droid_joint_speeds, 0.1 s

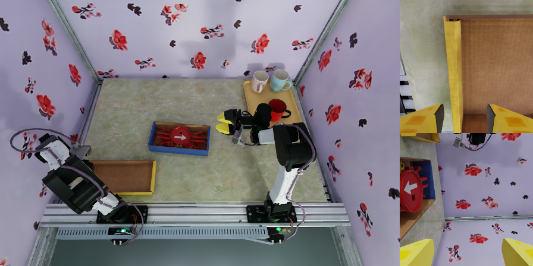R joints 8 109 46 65 -83 -87, 337 -92 174, -2 100 1, 1 0 100, 57. L joints 48 81 53 -62 0 48, 149 470 68, 0 -1 -100, 0 -100 1, 37. Camera -174 2 949, 51 -1 -86, -1 -100 1

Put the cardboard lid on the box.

[0.00, -0.01, -0.02, -0.12, 0.01, -0.09, 0.37, 0.12, 0.16, -0.08, 0.25, -0.01, 0.13, 0.61]
